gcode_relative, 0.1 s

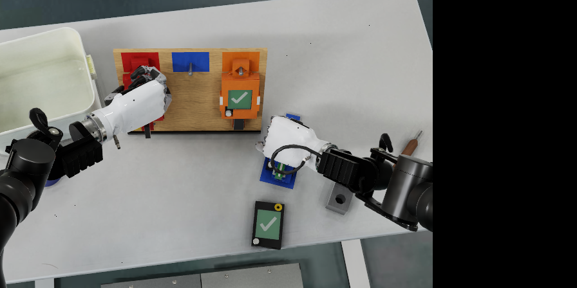R 468 -168 40, 0 0 -100, 34 94 0, 85, tips -70 100 179, -71 200 186, -67 123 143, -86 121 132, -107 126 124. L 576 102 151, 71 4 -71, 1 -100 -4, 70, tips 29 97 190, 30 197 197, 40 128 150, 61 130 141, 81 136 135. Camera 92 -1 1117, 35 -3 -94, -8 -100 0

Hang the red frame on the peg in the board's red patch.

T1 G91 G1 X0.0 Y0.0 Z0.0 A0.0 B0.0 C0.0 S89.0
T2 G91 G1 X-0.8 Y-0.1 Z-1.6 A0.0 B0.0 C0.0 S55.9
